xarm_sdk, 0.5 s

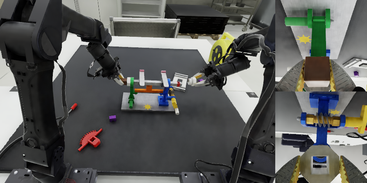R 367 -223 146, 2 84 -54, -100 -2 -7, 37. L 362 105 132, -1 -55 -84, 100 0 -1, 22. Camera -155 38 522, 76 -1 -65, 2 -100 4
right.set_servo_cartesian([367.1, -223.4, 145.6, -173.1, 57.2, -83.0])
right.set_gripper_position(358)
left.set_servo_cartesian([361.6, 104.6, 131.9, -179.1, 33.0, 90.5])
left.set_gripper_position(211)

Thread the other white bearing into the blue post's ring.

right.set_servo_cartesian([362.5, -209.5, 133.0, -178.7, 60.5, -88.8])
right.set_gripper_position(0)
left.set_servo_cartesian([361.8, 104.5, 131.7, -179.1, 33.2, 90.5])
left.set_gripper_position(0)
